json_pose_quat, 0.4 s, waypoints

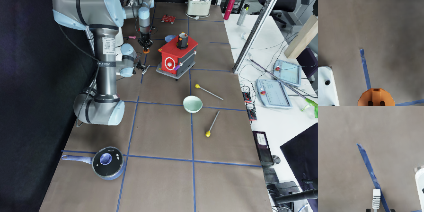R 196 -127 85, 16 42 -89, -94 34 -1, 30. L 218 63 123, 0 0 -100, 98 -20 0, 12. Camera 404 -1125 1024, -3 57 -82, 100 7 1
{"right": {"position": [0.196, -0.127, 0.085], "rotation": [0.193, -0.560, 0.795, 0.130], "gripper": 0.030}, "left": {"position": [0.218, 0.063, 0.123], "rotation": [0.001, 0.774, 0.633, -0.001], "gripper": 0.012}}

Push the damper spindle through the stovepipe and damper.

{"right": {"position": [0.200, -0.126, 0.081], "rotation": [0.187, -0.551, 0.802, 0.133]}, "left": {"position": [0.323, 0.099, 0.252], "rotation": [0.008, 0.789, 0.614, -0.006], "gripper": 0.000}}
